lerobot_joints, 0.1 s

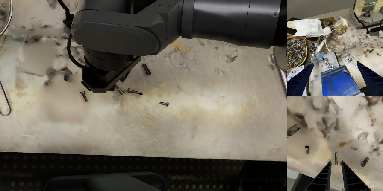R joints -111 -3 100 -61 60 -79 122, 265 70 26, -18 -16 -97, 67 -74 0, 25. L joints 65 49 69 -130 125 52 137, 242 422 228, 76 -30 -58, -38 -93 -2, 103. Camera 156 199 716, 11 -26 -96, -3 -97 26
{"right_j1.pos": -111.3, "right_j2.pos": -3.4, "right_j3.pos": 99.8, "right_j4.pos": -61.1, "right_j5.pos": 60.3, "right_j6.pos": -79.2, "right_j7.pos": 122.4, "right_grip.pos": 24, "left_j1.pos": 65.5, "left_j2.pos": 49.1, "left_j3.pos": 69.1, "left_j4.pos": -129.7, "left_j5.pos": 125.0, "left_j6.pos": 52.2, "left_j7.pos": 137.4, "left_grip.pos": 100}

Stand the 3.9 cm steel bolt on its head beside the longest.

{"right_j1.pos": -110.9, "right_j2.pos": -2.8, "right_j3.pos": 100.0, "right_j4.pos": -59.8, "right_j5.pos": 60.3, "right_j6.pos": -79.3, "right_j7.pos": 121.8, "right_grip.pos": 25, "left_j1.pos": 65.5, "left_j2.pos": 49.1, "left_j3.pos": 69.1, "left_j4.pos": -129.7, "left_j5.pos": 125.0, "left_j6.pos": 52.2, "left_j7.pos": 137.4, "left_grip.pos": 100}
